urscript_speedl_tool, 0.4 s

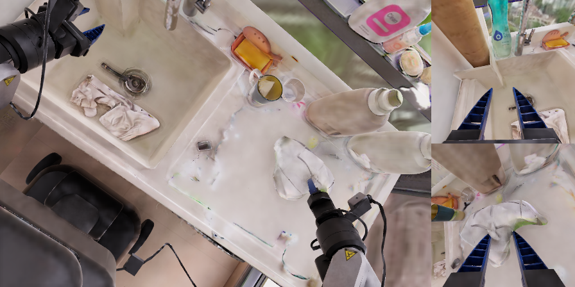R 464 746 -80, 21 81 55, 59 34 -73, 44. L -128 738 336, 56 56 61, 71 4 -70, 46. Camera 848, 23 97 6, 97 -24 0

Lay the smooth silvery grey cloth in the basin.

speedl(in_tool([-0.012, -0.013, -0.006, 0.02, -0.05, -0.08]), a=5) # right
rq_move(255) # right
speedl(in_tool([0.000, 0.000, 0.000, 0.00, 0.00, 0.00]), a=5) # left
rq_move(141) # left
